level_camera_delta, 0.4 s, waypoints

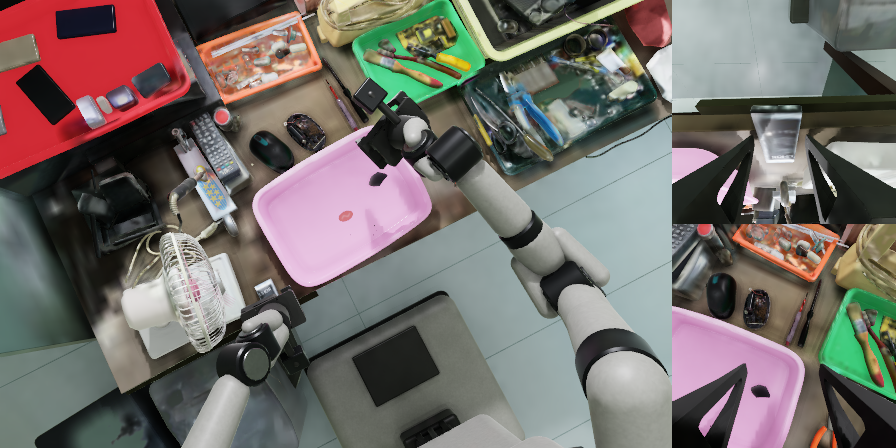R 65 979 305, -46 82 35, 62 1 79, 77. L -127 1089 -13, -13 96 26, -90 0 -44, 54. Camera 1102, 0 99 13, 100 0 0

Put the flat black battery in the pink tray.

R500500500501501500501 L500499501500499500466
